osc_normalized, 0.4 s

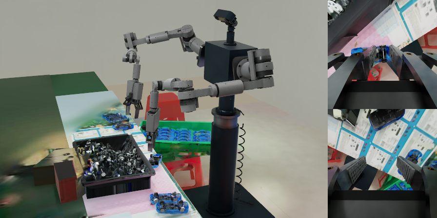R 444 -210 140, 15 7 -99, 43 -90 0, 67. L 429 103 80, 6 -3 -100, -59 -81 -1, 30. Camera 930 1680 888, -32 -88 -34, -94 34 0

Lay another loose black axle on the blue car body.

[0.000, 0.000, 0.000, 0.000, 0.000, 0.000, -0.70, 0.000, 0.001, 0.136, 0.006, -0.014, -0.173, -0.75]
